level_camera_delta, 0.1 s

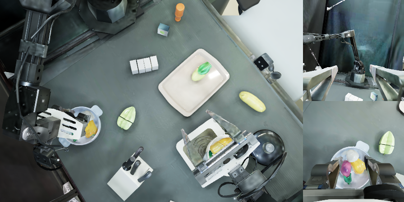R -210 672 99, 27 93 25, 93 -18 -33, 47. L 99 487 54, -61 -25 75, 79 -15 59, 60. Camera 758, 0 98 21, 100 0 0

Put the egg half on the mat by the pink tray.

R492491489498504499501 L500500500500500500500
